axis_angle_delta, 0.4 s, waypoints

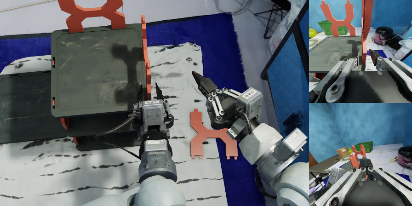R 434 -42 493, 85 52 -5, 50 -84 -19, 0. L 476 49 363, 95 -3 -31, -3 -100 1, 31. Camera 109 79 1188, 37 -4 -93, -12 -99 0

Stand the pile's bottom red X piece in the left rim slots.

right position: -1.1 -2.4 -0.2; rotation: -0.59 -0.55 -0.60 2.2
left position: -0.1 0.3 -0.5; rotation: 0.49 0.77 0.40 0.6; gripper: 3.2
